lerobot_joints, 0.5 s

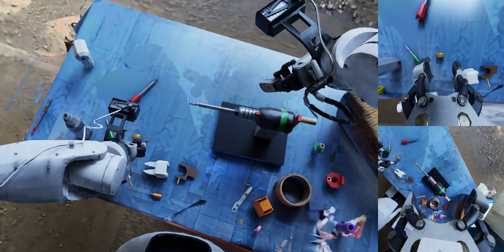R joints 42 -51 -18 -85 17 -3 69, 535 -148 360, 41 28 -87, 72 -69 11, 119. L joints -2 -42 23 -117 -27 57 -11, 417 171 59, 49 -4 -87, -8 -100 0, 50. Camera 232 -15 857, 30 5 -95, 17 -98 0
{"right_j1.pos": 41.7, "right_j2.pos": -50.8, "right_j3.pos": -18.0, "right_j4.pos": -85.3, "right_j5.pos": 17.3, "right_j6.pos": -2.8, "right_j7.pos": 68.5, "right_grip.pos": 99, "left_j1.pos": -2.0, "left_j2.pos": -41.8, "left_j3.pos": 23.2, "left_j4.pos": -117.2, "left_j5.pos": -27.5, "left_j6.pos": 57.2, "left_j7.pos": -10.9, "left_grip.pos": 42}

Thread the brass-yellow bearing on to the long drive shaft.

{"right_j1.pos": 41.7, "right_j2.pos": -50.8, "right_j3.pos": -18.0, "right_j4.pos": -85.3, "right_j5.pos": 17.3, "right_j6.pos": -2.8, "right_j7.pos": 68.5, "right_grip.pos": 100, "left_j1.pos": 0.1, "left_j2.pos": -43.4, "left_j3.pos": 23.6, "left_j4.pos": -114.0, "left_j5.pos": -27.6, "left_j6.pos": 55.8, "left_j7.pos": -8.9, "left_grip.pos": 42}
